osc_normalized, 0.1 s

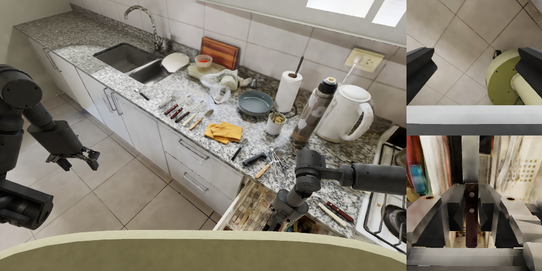R 391 -298 -109, 10 -8 -99, 64 77 0, 14. L 466 411 124, -2 -1 -100, 2 -100 1, 78. Base. Camera 117 -1 688, 66 1 -75, 1 -100 0

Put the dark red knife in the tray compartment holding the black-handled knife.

[0.000, 0.000, 0.000, 0.000, 0.000, 0.000, 0.24, 0.000, 0.000, 0.000, 0.000, 0.000, 0.000, -1.00, 0.000, 0.000, 0.000]
